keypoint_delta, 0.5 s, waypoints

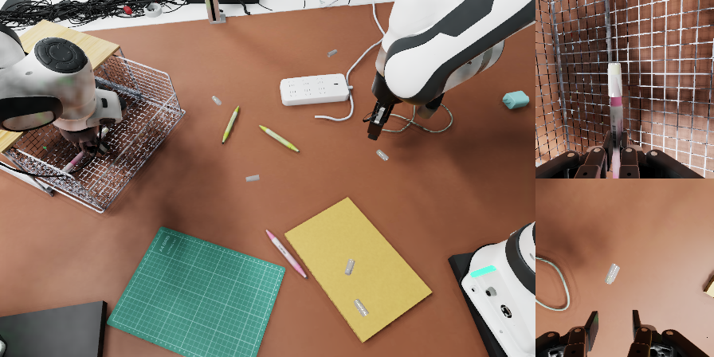R 234 617 516, -1 100 -1, -47 -1 -88, 40. L -463 660 501, -39 91 16, 81 42 -41, 12. Camera 716, -2 85 53, 100 3 0

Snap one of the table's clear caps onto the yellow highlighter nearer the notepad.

R512518513502499496500501507 L506503501495496508513506498
